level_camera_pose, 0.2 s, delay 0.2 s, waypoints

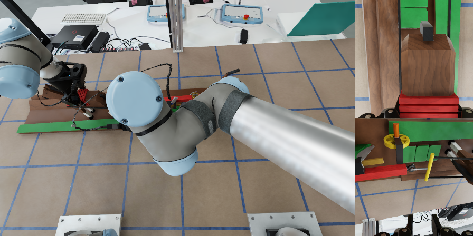R -155 410 290, -28 76 59, -96 -25 -14, 27. L -427 535 341, 0 100 0, 2 0 -100, 58. Camera 696, -4 91 41, 100 5 0
R461602322472576559404475486027 L393634335500600500502500400058

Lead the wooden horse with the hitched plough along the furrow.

R461602322472576558404476486027 L390632335500600500502500400018
